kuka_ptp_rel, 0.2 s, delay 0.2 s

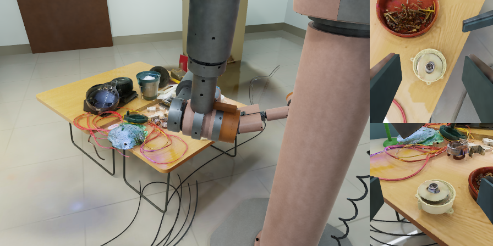R joints 97 -83 -133 -49 8 -24 5, 372 -71 75, 78 57 -28, 59 -81 0, 72. L joints -99 -95 149 -76 -10 53 8, 414 -28 119, 22 -49 -84, -91 -41 1, 46. Camera -161 687 653, 58 -62 -53, -73 -69 0

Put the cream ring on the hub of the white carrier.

R: PTP_REL {A1 -0.03, A2 0.09, A3 0.02, A4 -0.30, A5 0.01, A6 0.20, A7 0.02}
R: GRIP(71.5)
L: PTP_REL {A1 -0.06, A2 0.02, A3 0.00, A4 -0.21, A5 -0.04, A6 0.21, A7 -0.04}
L: GRIP(45.6)
